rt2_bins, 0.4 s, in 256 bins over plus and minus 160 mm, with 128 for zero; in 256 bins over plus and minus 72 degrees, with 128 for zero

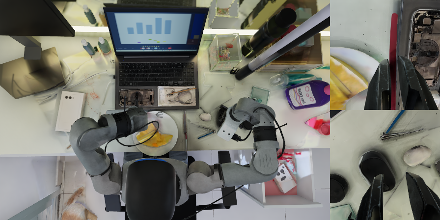R 187 -265 107, -16 8 -98, 51 86 -1, 23. L 216 88 80, 14 19 -97, 99 4 15, 7. Camera 147 -5 863, 11 -5 -99, -1 -100 5

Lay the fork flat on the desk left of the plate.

0 128 128 128 128 128 128 181 116 135 140 95 128 182 255
